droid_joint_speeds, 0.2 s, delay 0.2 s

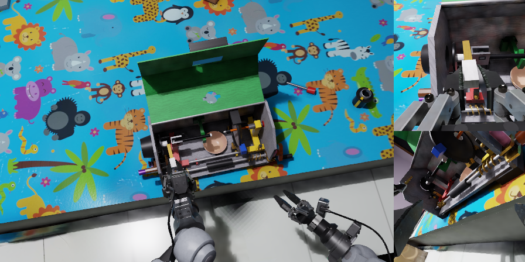R joints -74 47 -14 65 97 20 -55, 349 -211 309, 79 61 -10, 28 -50 -82, 100. L joints 64 -66 19 -108 -37 13 -57, 465 91 416, 86 7 -50, 8 -100 1, 16. Camera 105 84 1605, 35 -6 -93, -17 -99 0

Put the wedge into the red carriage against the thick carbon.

[0.00, 0.00, 0.00, 0.00, 0.00, 0.00, 0.00, 0.00, -0.03, -0.05, 0.06, 0.20, 0.03, -0.14, 0.12, 1.00]
